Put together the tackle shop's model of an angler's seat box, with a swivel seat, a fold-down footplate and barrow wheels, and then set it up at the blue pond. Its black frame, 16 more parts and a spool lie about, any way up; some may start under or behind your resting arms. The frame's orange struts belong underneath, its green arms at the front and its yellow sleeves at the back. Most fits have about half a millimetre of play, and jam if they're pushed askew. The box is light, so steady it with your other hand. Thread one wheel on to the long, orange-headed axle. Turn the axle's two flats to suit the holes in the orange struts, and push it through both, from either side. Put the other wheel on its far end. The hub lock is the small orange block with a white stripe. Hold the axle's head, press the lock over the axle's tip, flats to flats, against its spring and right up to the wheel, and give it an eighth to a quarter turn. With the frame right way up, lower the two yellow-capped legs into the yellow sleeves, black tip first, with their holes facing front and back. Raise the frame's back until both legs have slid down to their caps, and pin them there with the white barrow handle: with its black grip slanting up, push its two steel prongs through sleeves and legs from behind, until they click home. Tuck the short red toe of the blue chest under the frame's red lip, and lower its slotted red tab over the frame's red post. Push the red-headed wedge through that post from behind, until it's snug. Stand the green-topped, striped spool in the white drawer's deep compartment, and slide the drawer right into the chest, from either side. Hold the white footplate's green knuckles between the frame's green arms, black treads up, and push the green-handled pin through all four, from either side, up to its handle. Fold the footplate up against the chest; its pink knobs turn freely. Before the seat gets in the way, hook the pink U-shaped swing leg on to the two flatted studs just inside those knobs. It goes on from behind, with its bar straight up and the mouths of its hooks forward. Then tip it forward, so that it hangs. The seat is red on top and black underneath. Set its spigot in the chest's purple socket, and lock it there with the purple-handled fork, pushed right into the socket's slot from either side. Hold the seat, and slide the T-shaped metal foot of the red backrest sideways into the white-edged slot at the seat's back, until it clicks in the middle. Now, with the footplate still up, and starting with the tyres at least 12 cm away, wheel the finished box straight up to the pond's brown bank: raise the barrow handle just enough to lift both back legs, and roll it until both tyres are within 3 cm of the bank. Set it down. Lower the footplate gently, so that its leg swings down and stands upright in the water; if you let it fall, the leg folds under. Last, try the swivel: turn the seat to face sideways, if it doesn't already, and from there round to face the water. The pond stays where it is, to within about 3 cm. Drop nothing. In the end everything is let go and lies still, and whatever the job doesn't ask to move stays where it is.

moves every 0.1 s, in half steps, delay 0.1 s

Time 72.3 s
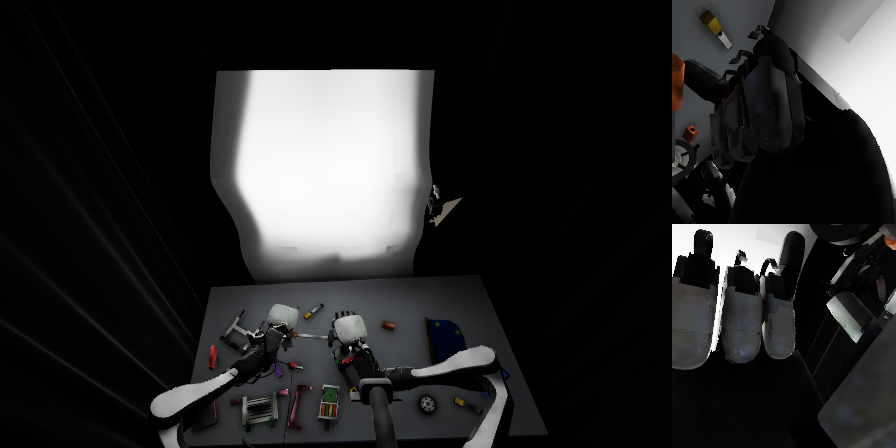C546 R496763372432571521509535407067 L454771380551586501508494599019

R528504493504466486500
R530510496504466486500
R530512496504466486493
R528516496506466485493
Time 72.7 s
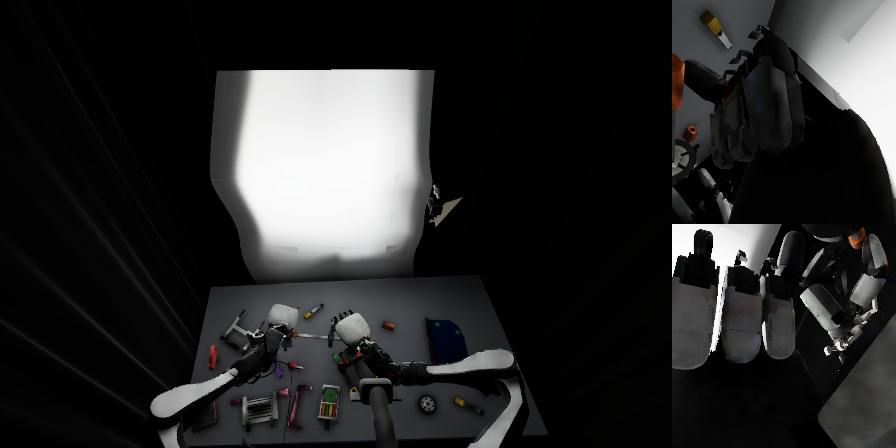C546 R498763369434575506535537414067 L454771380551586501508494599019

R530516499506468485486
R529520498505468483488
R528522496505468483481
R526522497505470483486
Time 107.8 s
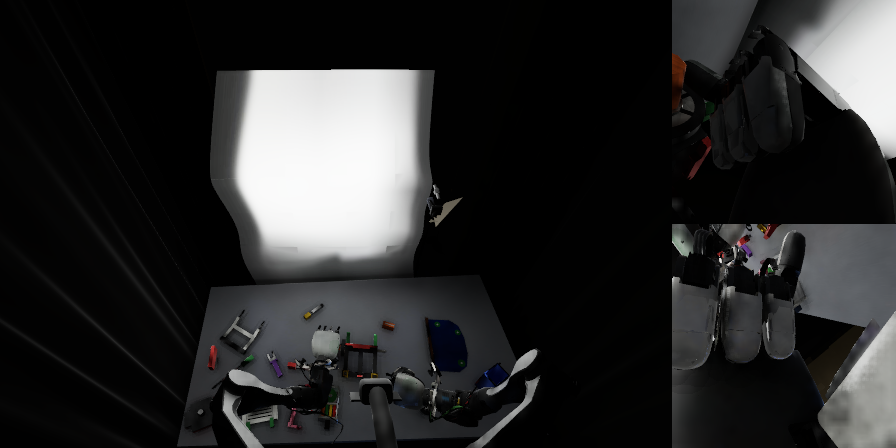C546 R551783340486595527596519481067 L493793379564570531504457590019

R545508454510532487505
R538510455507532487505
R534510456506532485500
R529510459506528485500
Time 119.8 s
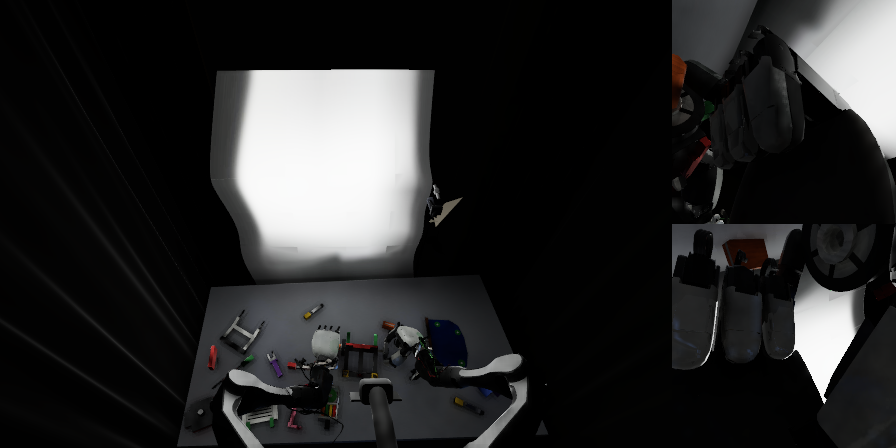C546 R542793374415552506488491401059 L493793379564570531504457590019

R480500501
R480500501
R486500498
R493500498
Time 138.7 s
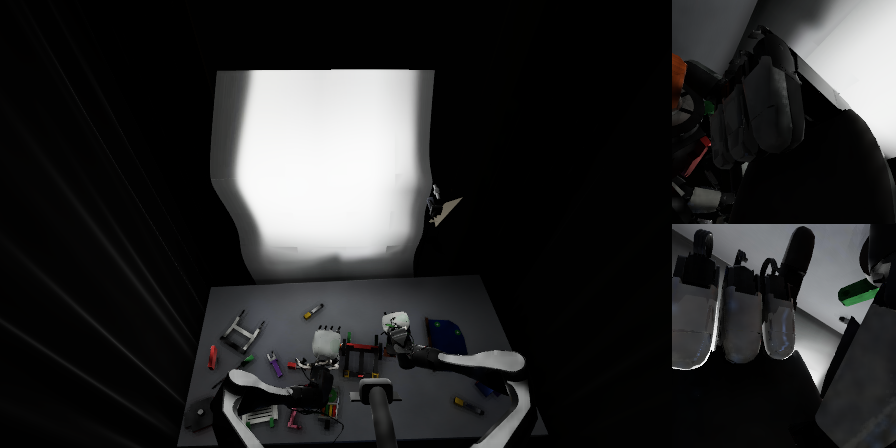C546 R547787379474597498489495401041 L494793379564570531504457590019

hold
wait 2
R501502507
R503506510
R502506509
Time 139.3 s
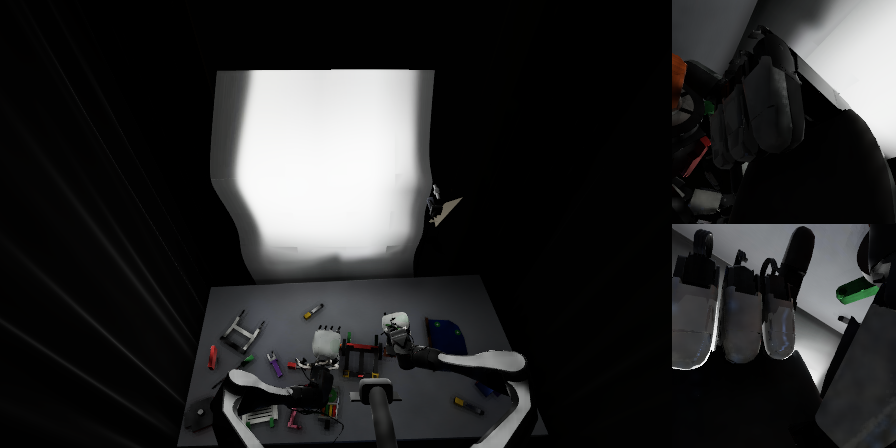C546 R547787378474597498489495401041 L494793379564570531504457590019

R502504509
R500502510
R499500508
R499502508
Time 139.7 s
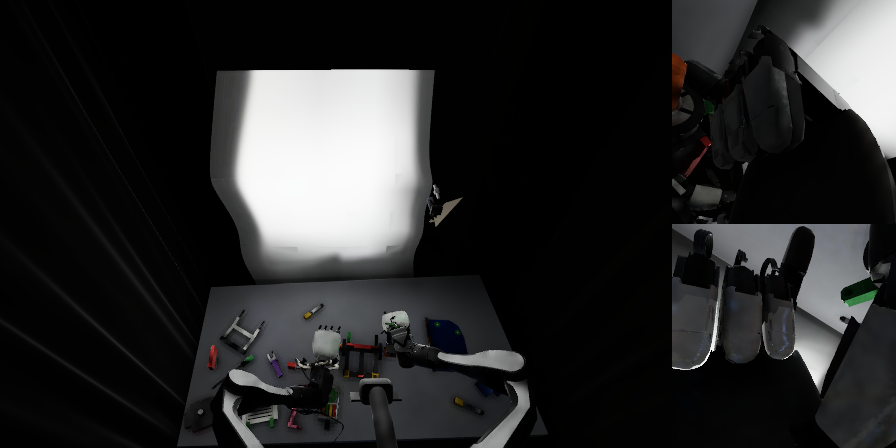C546 R547787380474597498489495401041 L494793379564570531504457590019

R501502507
R501502507
R499502506
R499500506
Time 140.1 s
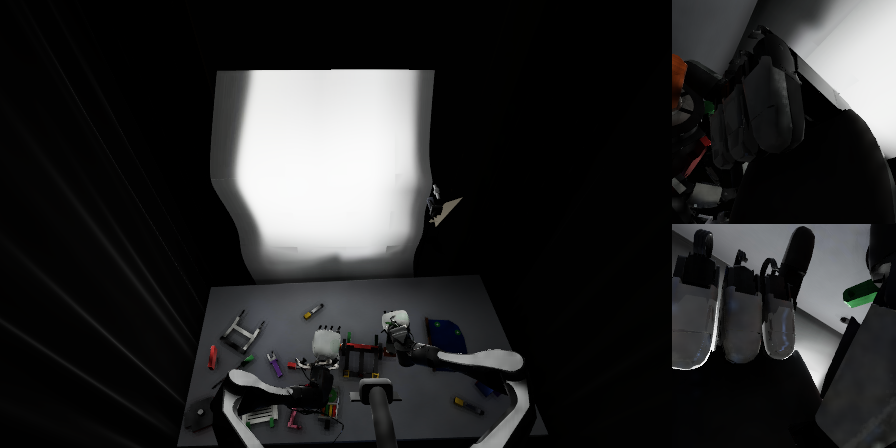C546 R547788380474597498489495401041 L494793379564570531504457590019

R500500503
hold
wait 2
R500494500 L500500500501500502518
R500488497 L500500500500500500518
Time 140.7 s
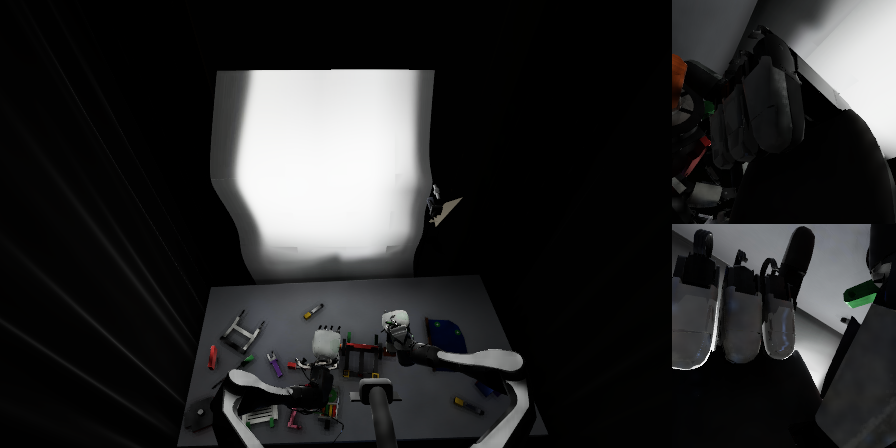C546 R547788381474597498489495401041 L494793379565570531503457590019

R499486496 L499500498500500500514
R503484498 L500498500500500500508
R503484495 L501498502500500500506
R502486496 L501498502500500500506
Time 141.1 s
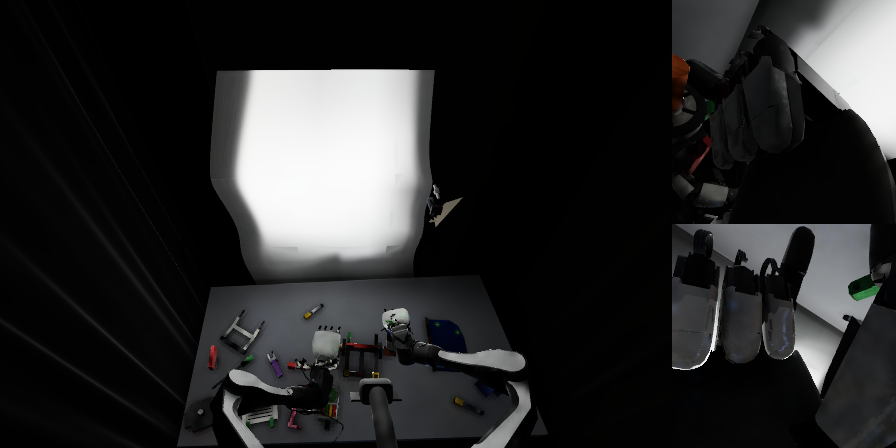C546 R547785381475597499489496401041 L494794378564570531504457590025

R502492496 L500498500500500500505
R502496496 L500500500500500500505
R500498497 L500500500500500500505
L500500500500500500505
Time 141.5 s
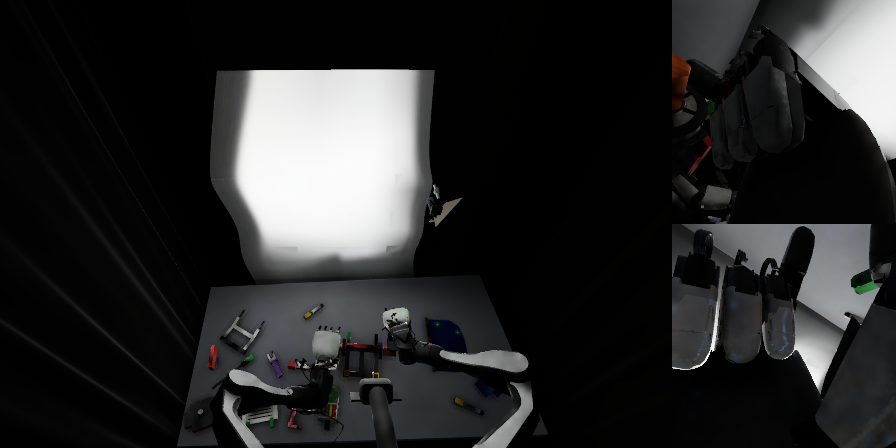C546 R548784381475597499489496401041 L494794378564570531504457590026

L500500500500500500505
L500500500500500500505
R518478481498504491500 L479468496499496498500
R537458463496508482500 L458436492498490497500
R550470453497510480500 L451440508495484494500
R554492449495510478500 L451464528494478489500
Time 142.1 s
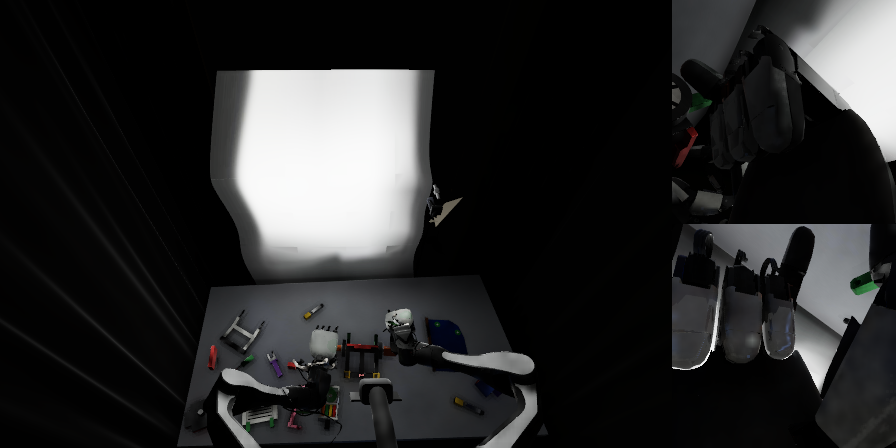C546 R552780376482598498485495401041 L491788377565570531500460591026

R553510448494510477500 L457486529491478489500
R553514445494510477496 L464496531490480490500
R554514442493510475500 L466500534490480490500
R552512446494508477500 L469500538490480490500
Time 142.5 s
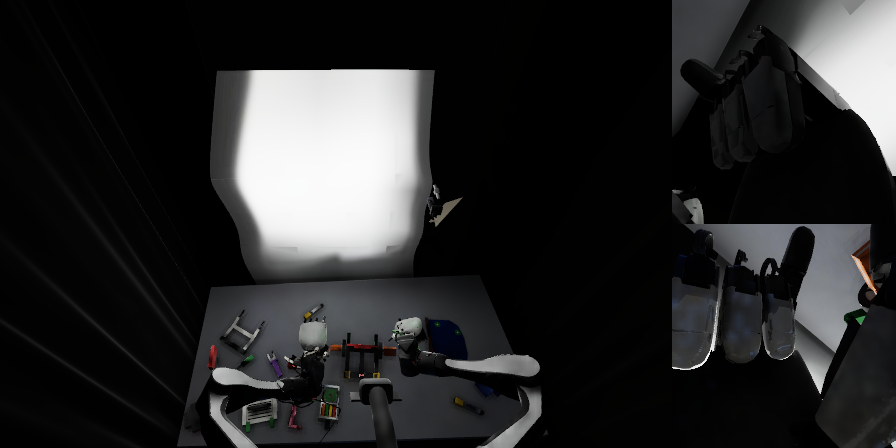C546 R561780368495600496478494403041 L484785381564568535487465593026

R552512446494508477495 L467502536490480490500
R553514445494510477500 L470504536491480489500
R550514448494510477500 L472504535491480489500
R550514448494508477495 L472504535490480490500
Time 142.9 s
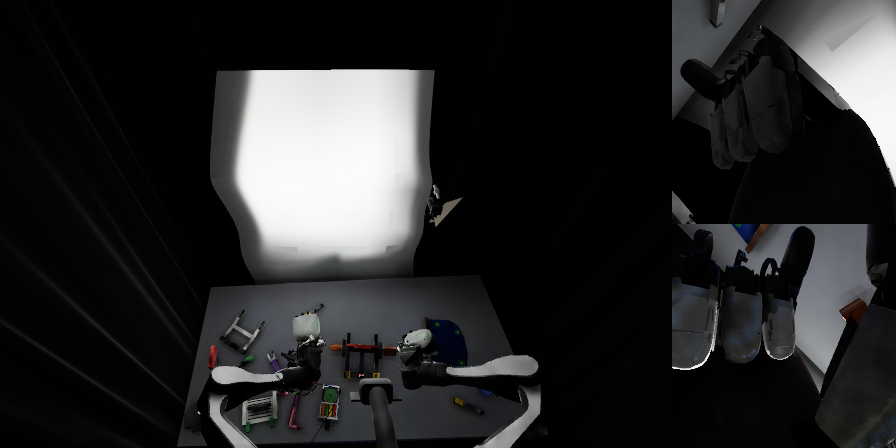C546 R572782357512599491470495405039 L477785389564566540470474592026

R549514446494508477500 L470504536490480490500
R546514446494508477500 L472504535491482489500
R549514446494508477500 L472504535491480489500
R549516446494508477500 L470504536490480490500
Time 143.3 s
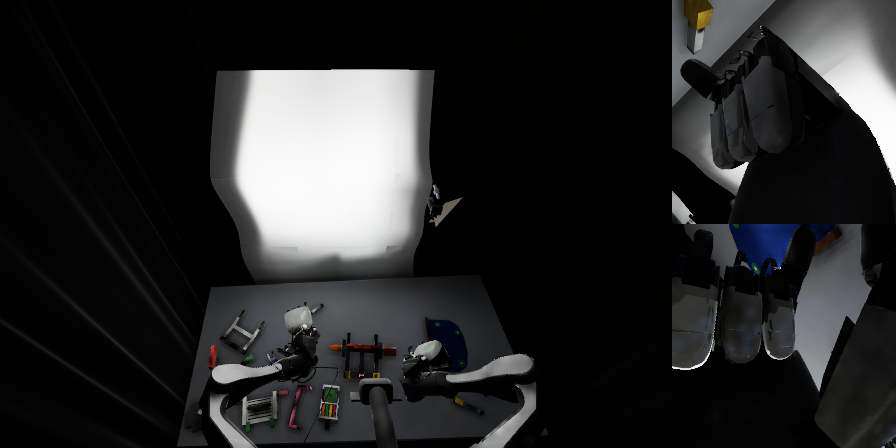C546 R582784347527595487463497407035 L471786395563564544457482588026

R549514446494508477500 L473502534490480490500
R542524454495506481500 L473502534490480487500
R536532464496504488500 L475504533491482489500
R528532470497504492500 L478504530493484491500
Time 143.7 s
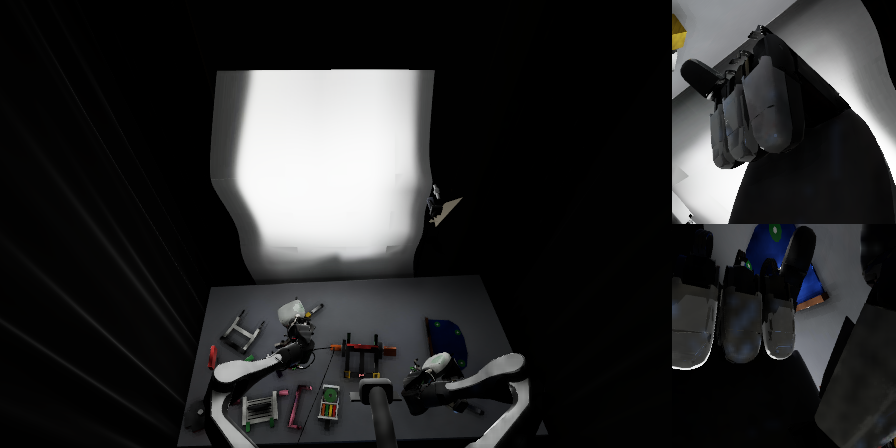C546 R591787338539590482458500409035 L465787402561563548444491583026

R524524481499502493500 L485502522494488492500
R513514490 L495508519496492495500
R505508496 L499514518498494497500
L504516515
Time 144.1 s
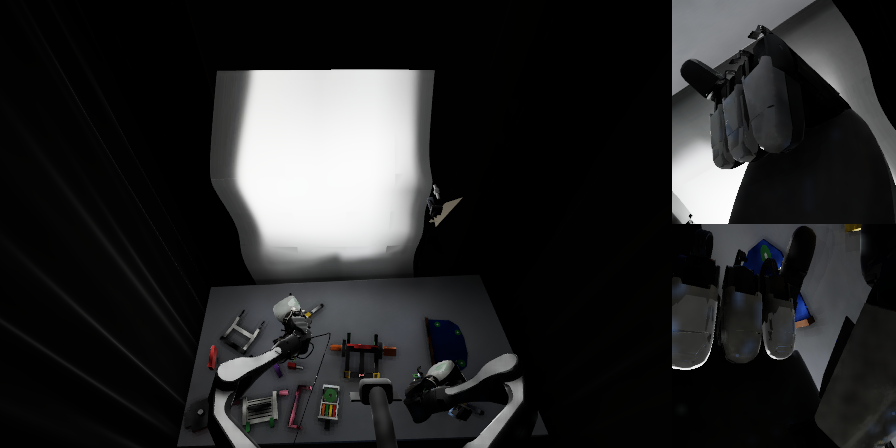C546 R594791335542589480457500410035 L462788406560562550438497578026

L504514512498498497500
L503514510498498497500
L500512510497496500500
L501512512
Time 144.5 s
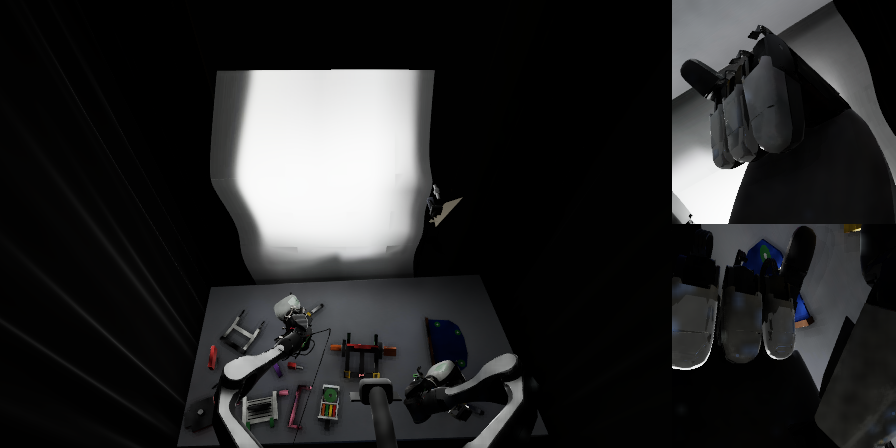C546 R595791335542589481457500410035 L462790409560562551436499577026

L505510509499498498500
L504506505
hold
hold
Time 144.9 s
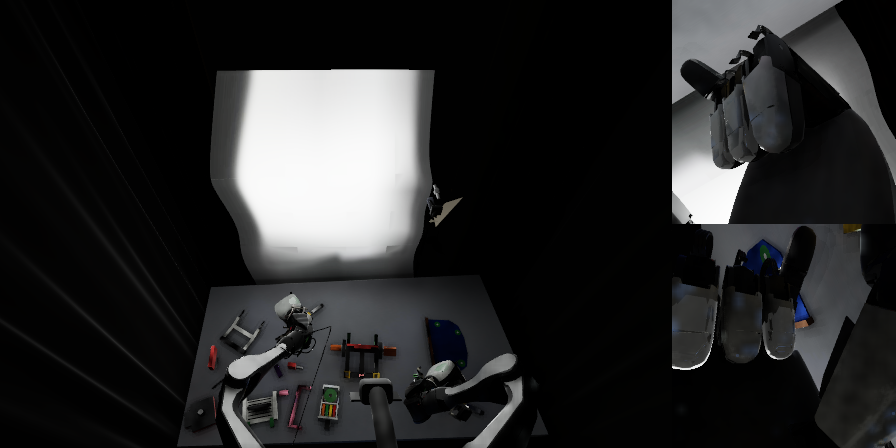C546 R595792335542589481457500410035 L462792410559562551435500576026

hold
R503510498 L505510503
R505518493 L511518507
R507522492 L513522507
R504520492 L514520504
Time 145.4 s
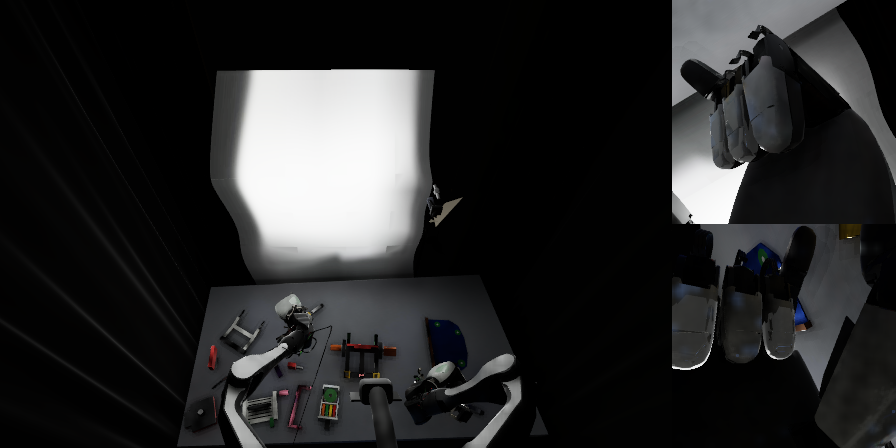C546 R595793334542589481457501410035 L463793411559562551435500576026

R503514495497498500500 L511514504
R503512495 L508512507
R505514496 L508512507
R505514493 L509514505
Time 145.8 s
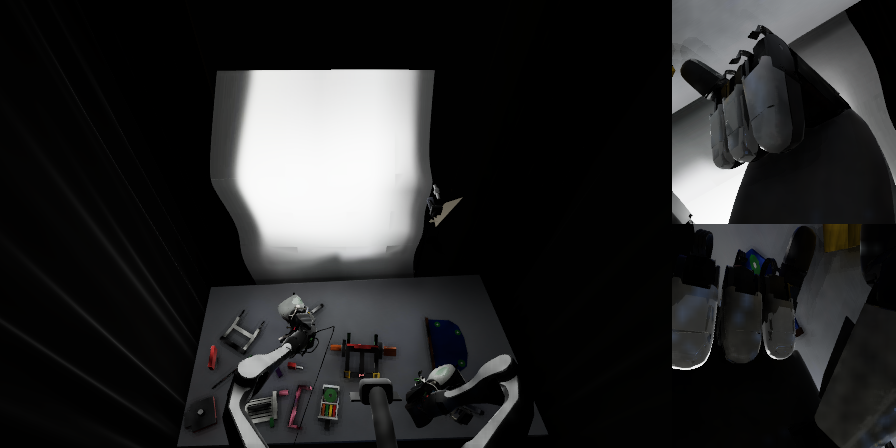C546 R596796333542589480458500409035 L465796412559562551435500576026

R503512495 L507512502
R502506496 L504506502
R502506496
R503506498
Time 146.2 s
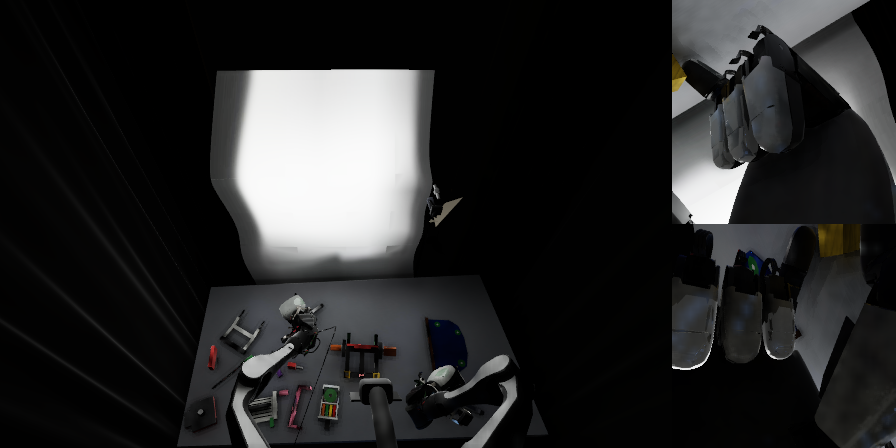C546 R596797333543588481458501409035 L466798413559562551435500576026

R503506498
R502506496
R500506497
R503506498
R502506499
R502506499
R502506499
R502506499
R503506498
R502506499
R502508499498500501491 L500502500502500499495
R503510498498500501491 L502504499502500499495
R503510498500500503470 L500504497500500500473
R503508500500500503474 L502502499500500500475
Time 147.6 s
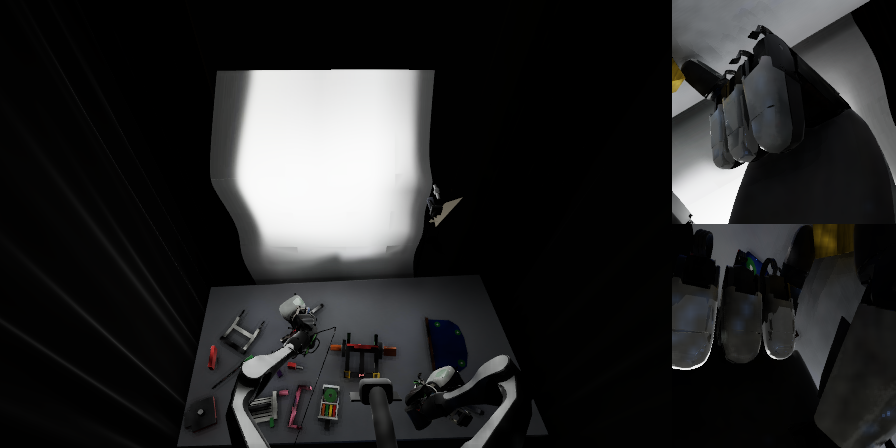C546 R596797332543588480458500409023 L466798413560562551435500576021

R505506506501498502486 L500502500500500500486
R507506509503500500488 L500502500500500500488
R507506509501500502488 L499502498500500500488
R506506508501498502488 L499502498500500500488
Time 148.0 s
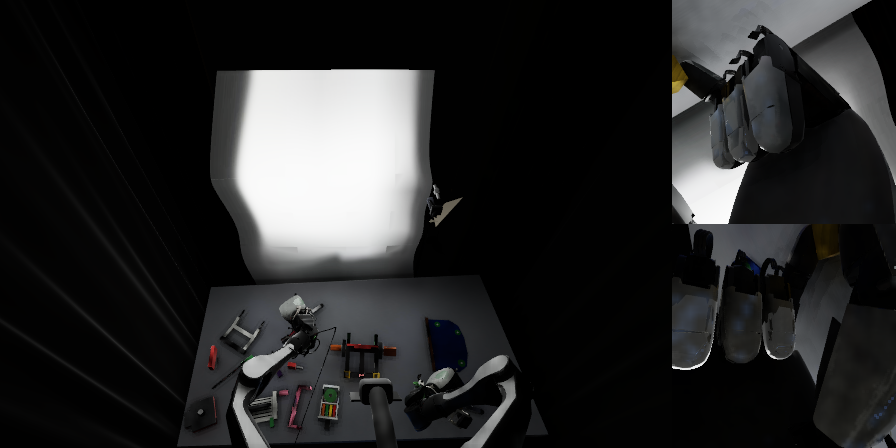C546 R596798331543588479458499409016 L466798413560562551435500576016

R507506509
R507506509
R507506509
R507506509
R507506509
R507506509
R507506509
R507506509
R507506509
R507506509
R507506509
R506506508
R507506509
R503478510506494508490 L500464500505502491490
R500450510514490514490 L498430501511504481490
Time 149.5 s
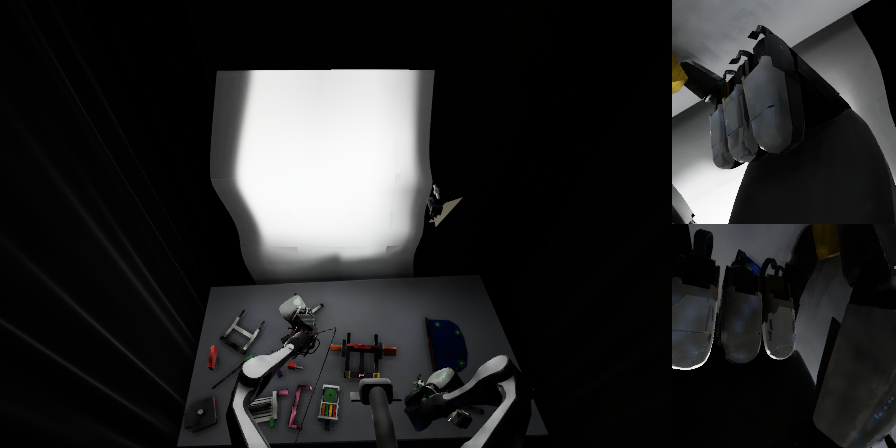C546 R596798331542589480458499409016 L466798412561561551435500576016

R497444510521486519490 L496424501516504472490
R497452502521482519490 L490428503520502467490
R494464499519480521490 L489440496517504466490
R490468500517480522490 L495446491514504466490
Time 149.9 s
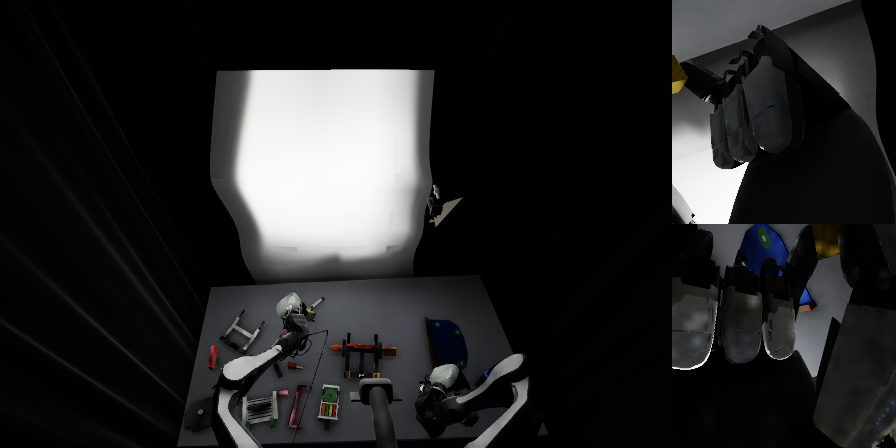C546 R594791334529596497468507406016 L467786412572541555437506578016

R488470504516480523490 L504444492514504466490
R487472506516478523490 L504442492514504466490
R486472508515476522490 L504442492513504464490
R485472507513476520490 L503442490511504466490
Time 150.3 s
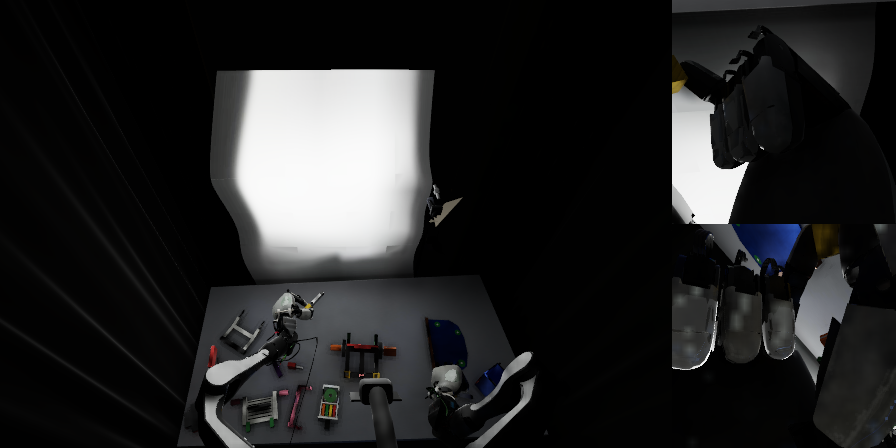C546 R589787336509599512480514403016 L469776410581516556441515580016

R485472510511476520490 L504444489508502465490
R485474510511474520490 L506444488508502465490
R487472516509472518490 L512446486506504462490
R490474516507470515490 L514450482504504463490
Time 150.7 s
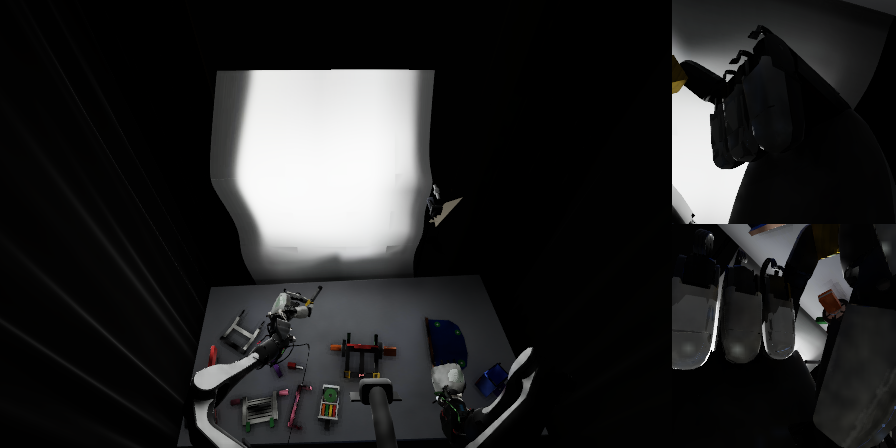C546 R583783338488597519495518402016 L470766408582491556447525581016

R489474519506468513490 L518454478501504466490
R489474519504468515490 L522458473500506464490
R491474520503468513490 L526462469499506463490
R491474520503466510490 L528470465496506465490
